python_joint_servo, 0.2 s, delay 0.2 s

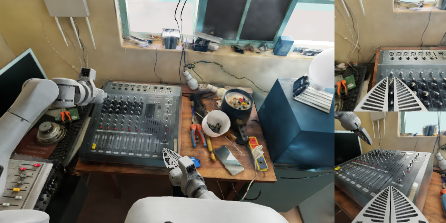R joints -78 -18 -25 -119 2 -13 2, 458 43 117, 80 51 -30, 54 -84 0, 0. L joints 25 56 17 -101 -84 57 32, 680 347 212, 70 -3 -71, -4 -100 0, 10. Camera 1 36 888, 66 1 -75, 5 -100 3
right.servo_j([-1.358, -0.319, -0.439, -2.069, 0.038, -0.231, 0.038])
right.gripper.move(0.000)
left.servo_j([0.433, 0.970, 0.304, -1.758, -1.469, 1.002, 0.564])
left.gripper.move(0.010)

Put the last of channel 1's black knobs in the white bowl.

right.servo_j([-1.368, -0.327, -0.415, -2.156, 0.049, -0.317, 0.052])
left.servo_j([0.430, 0.967, 0.336, -1.813, -1.441, 0.999, 0.515])
left.gripper.move(0.000)
